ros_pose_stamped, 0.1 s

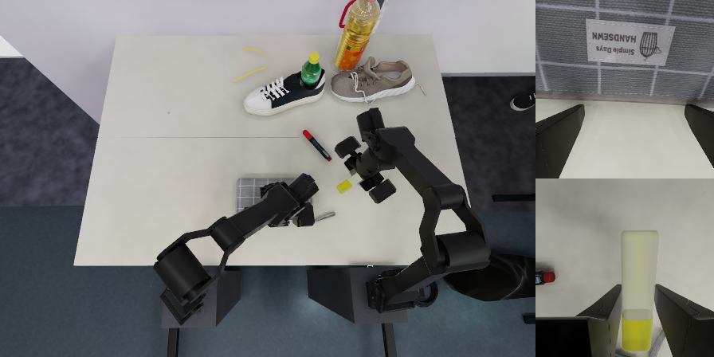R 316 -213 66, 0 0 -100, -85 -53 1, 22. L 203 13 18, 1 -2 -100, 5 -100 2, 86. Camera 63 54 866, 30 -2 -95, -2 -100 1
right_pose: {position: {x: 0.3164, y: -0.2134, z: 0.0660}, orientation: {x: 0.875, y: -0.484, z: -0.001, w: 0.003}}
right_gripper: {position: 0.0217}
left_pose: {position: {x: 0.2025, y: 0.0131, z: 0.0182}, orientation: {x: 1.000, y: 0.027, z: 0.007, w: 0.009}}
left_gripper: {position: 0.0860}

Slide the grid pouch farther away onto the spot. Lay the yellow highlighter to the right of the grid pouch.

right_pose: {position: {x: 0.3112, y: -0.2008, z: 0.0372}, orientation: {x: 0.876, y: -0.482, z: -0.003, w: -0.001}}
right_gripper: {position: 0.0000}
left_pose: {position: {x: 0.2025, y: 0.0131, z: 0.0185}, orientation: {x: 1.000, y: 0.026, z: 0.007, w: 0.010}}
